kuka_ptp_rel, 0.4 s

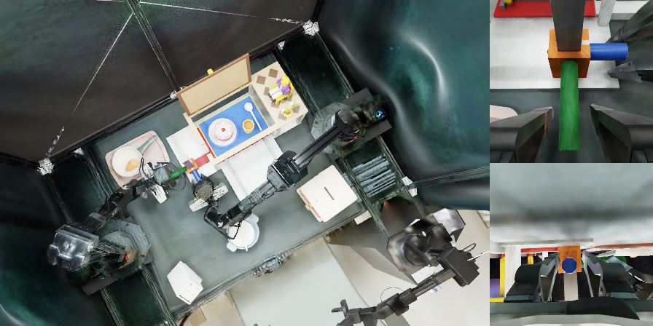R joints 10 61 -35 -65 86 121, 95 96 28, 91 5 -41, -3 100 5, 31. L joints 43 1 60 -103 27 137, 147 169 38, 1 -70 -71, -100 -2 0, 35. Camera -109 9 1459, 12 -7 -99, -48 -88 0

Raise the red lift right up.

R: PTP_REL {A1 -0.02, A2 0.07, A3 -0.10, A4 -0.03, A5 -0.01, A6 -0.05}
R: GRIP(31.6)
L: GRIP(36.3)
